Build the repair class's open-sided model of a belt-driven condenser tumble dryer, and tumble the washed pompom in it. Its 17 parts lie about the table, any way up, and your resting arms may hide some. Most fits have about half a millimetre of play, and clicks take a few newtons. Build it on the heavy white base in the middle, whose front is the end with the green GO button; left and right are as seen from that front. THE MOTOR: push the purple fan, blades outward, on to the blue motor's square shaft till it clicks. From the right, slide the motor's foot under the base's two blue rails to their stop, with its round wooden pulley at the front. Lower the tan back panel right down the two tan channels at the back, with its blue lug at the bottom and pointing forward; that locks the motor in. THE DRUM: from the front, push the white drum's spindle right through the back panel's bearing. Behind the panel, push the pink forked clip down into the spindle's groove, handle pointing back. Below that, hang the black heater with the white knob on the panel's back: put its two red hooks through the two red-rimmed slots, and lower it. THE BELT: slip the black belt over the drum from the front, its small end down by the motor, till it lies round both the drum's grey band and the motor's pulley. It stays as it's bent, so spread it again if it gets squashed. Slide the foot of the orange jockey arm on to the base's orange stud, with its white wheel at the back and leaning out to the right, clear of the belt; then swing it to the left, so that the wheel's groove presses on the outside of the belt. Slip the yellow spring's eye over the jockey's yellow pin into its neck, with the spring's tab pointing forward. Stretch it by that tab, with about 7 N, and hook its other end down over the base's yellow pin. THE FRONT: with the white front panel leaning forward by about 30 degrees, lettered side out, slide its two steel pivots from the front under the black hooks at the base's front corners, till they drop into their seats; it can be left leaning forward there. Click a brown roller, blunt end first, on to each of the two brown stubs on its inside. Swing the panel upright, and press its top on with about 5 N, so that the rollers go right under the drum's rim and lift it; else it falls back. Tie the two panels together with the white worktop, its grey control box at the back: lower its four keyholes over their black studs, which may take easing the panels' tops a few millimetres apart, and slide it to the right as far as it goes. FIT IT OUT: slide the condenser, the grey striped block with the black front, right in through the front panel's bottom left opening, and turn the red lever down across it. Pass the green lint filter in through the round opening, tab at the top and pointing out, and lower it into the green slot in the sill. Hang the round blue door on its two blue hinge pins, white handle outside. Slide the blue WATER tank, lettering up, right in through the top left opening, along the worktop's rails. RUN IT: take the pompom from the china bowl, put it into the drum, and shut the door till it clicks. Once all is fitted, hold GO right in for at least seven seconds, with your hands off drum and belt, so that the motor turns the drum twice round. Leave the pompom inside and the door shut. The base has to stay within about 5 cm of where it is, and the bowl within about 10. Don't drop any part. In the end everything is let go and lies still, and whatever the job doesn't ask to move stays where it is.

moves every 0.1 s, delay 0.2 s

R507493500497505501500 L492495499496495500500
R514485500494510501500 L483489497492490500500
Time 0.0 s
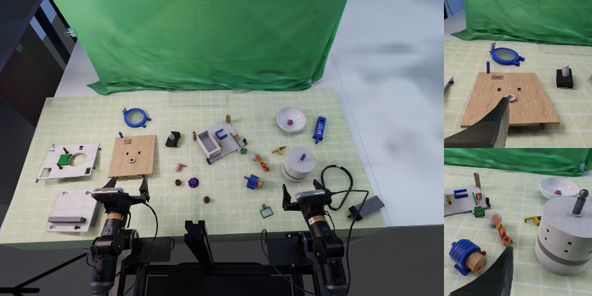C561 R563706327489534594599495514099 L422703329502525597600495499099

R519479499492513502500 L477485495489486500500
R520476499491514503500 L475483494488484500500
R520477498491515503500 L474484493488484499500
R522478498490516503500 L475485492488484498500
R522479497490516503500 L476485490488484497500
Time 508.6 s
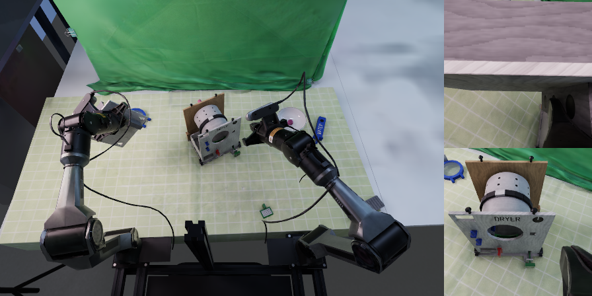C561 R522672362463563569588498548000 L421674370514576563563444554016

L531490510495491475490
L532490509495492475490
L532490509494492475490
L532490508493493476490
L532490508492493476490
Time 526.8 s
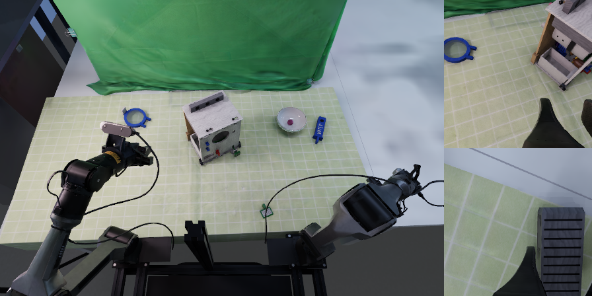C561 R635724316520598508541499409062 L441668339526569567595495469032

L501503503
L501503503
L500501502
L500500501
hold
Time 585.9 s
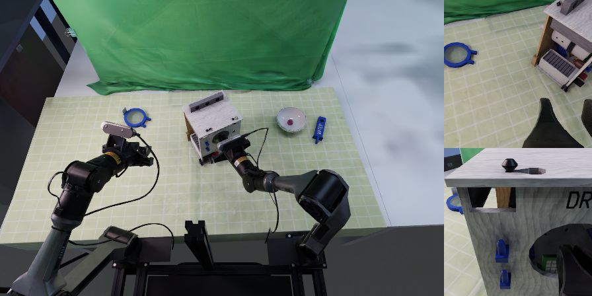C561 R497703371454526585588500548006 L441668340526568569595497468032

R500510499
R500511499
R500512499
R500512499
R500512499
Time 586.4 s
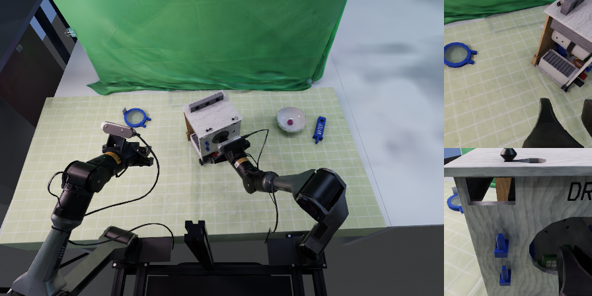C561 R497705371453526585587500548006 L441668340526568569595497468032

R500512499
R500512499
R500509499
R500506499
R500504499
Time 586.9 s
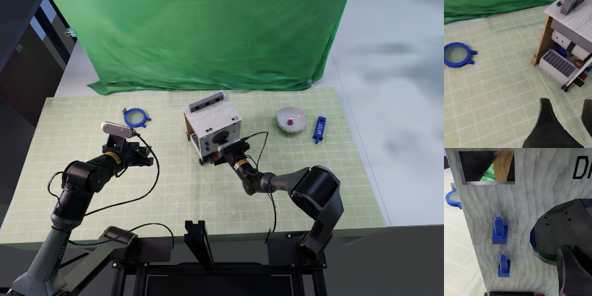C561 R497709371453526584587500548006 L441668340526568569595497468032

R500504499
R500504499
R500504500
R500503500
R500503499
R500503500
R500503500
R500503500
R500503500
R500502500
R500502499
R500502500
R500502500
R500502500
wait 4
R499499500500500500514
R499496500501500501507
R499496500
R499488501503500502500
R499484502504500503500
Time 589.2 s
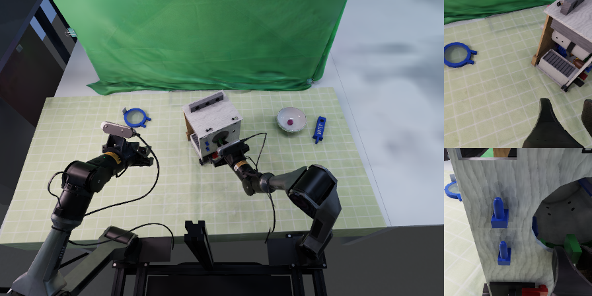C561 R497712370453530583587500549013 L441668340526568569595497468032

R499484502505500503500
R499482503505501503500
R500482503505501504500
R500483503505501504500
R500484503504501504500
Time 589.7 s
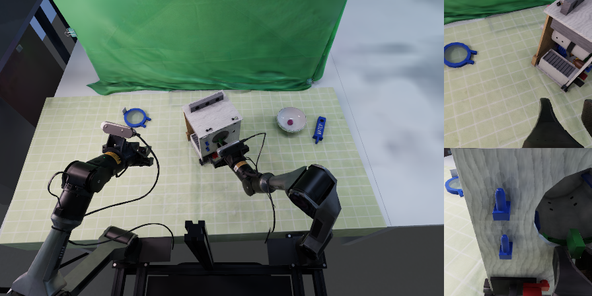C561 R497713370453531583587500550013 L441668340526568569595497468032

R500488502503501502500
R500493501
R499497500
hold
hold
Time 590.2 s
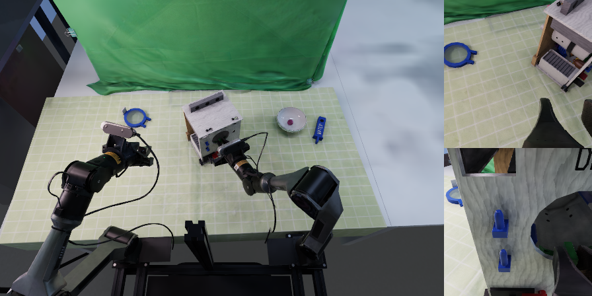C561 R497709371453527584587501549013 L441668340526568569595497468032

hold
hold
hold
hold
hold
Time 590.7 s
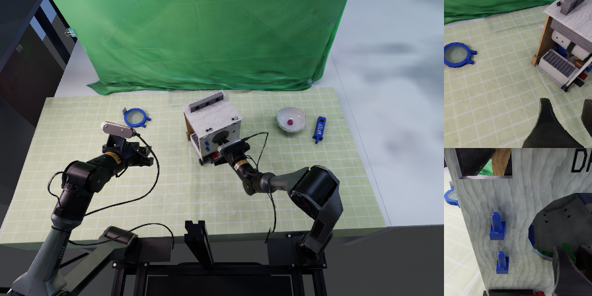C561 R497709371454526585588500548013 L441668340526568569595497468032

hold
R502500497
R504499495
R508498488
R512499481
R516501479
R519502481498501498500
